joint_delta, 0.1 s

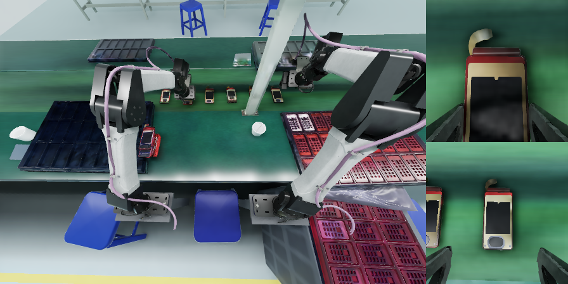R joints -15 124 99 -33 -9 -12, 534 -374 118, 56 1 -83, 1 -100 -1, 75. L joints -13 138 101 -24 -6 -10, 557 143 20, 51 -2 -86, -3 -100 1, 54. Camera 22 -20 558, 41 3 -91, 2 -100 -2

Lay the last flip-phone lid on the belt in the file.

R500500500500500500501 L505509503537481495485
